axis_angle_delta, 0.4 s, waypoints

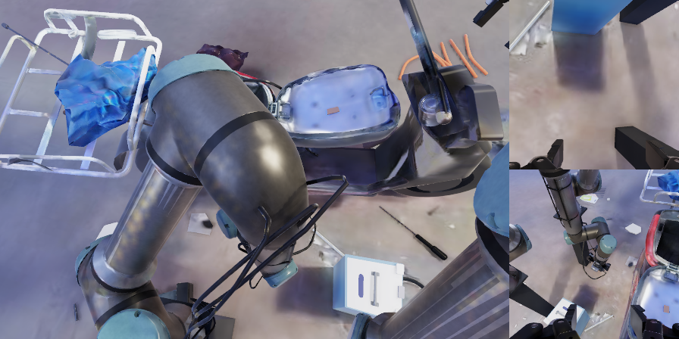R 538 -238 1036, -36 46 -81, 86 50 -10, 62. L 277 96 414, -32 2 -95, -95 -2 32, 87. Camera 93 28 1397, 41 16 -90, 17 -98 -9

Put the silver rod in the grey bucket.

right position: 0.0 0.0 0.0; gripper: 6.2
left position: -4.4 2.6 -4.5; rotation: 0.91 -0.26 -0.32 8.7; gripper: 8.8
